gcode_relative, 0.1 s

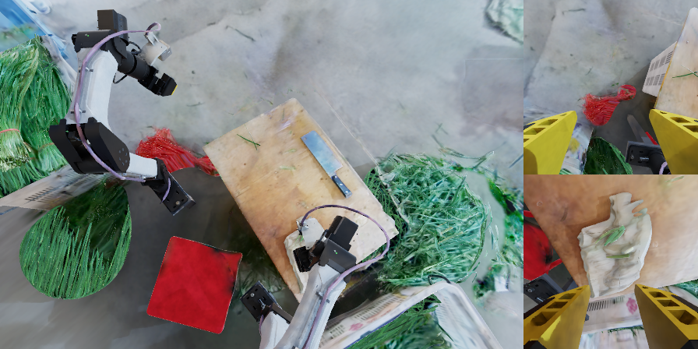R 213 -220 92, 2 3 -100, 91 -42 1, 58. L 213 478 199, 41 6 -91, 17 -99 1, 94. Camera 105 -113 898, 19 21 -96, 75 -66 0

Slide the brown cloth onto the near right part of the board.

T1 G91 G1 X5.3 Y-7.4 Z12.8 A-0.1 B0.1 C0.1 S93.9
T2 G91 G1 X0.0 Y0.0 Z0.0 A0.0 B0.0 C0.0 S94.4
